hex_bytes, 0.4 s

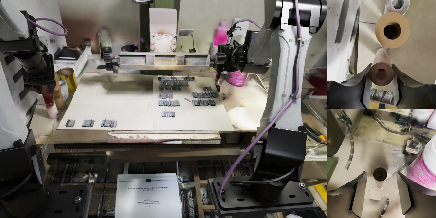R 256 418 850, -31 29 91, 95 -1 32, 53. L -359 423 625, -19 78 59, 95 0 31, 32. Camera 544, 3 61 79, 100 -5 0

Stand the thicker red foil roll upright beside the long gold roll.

7FC80580280B8058007178017FC801800800800FFF
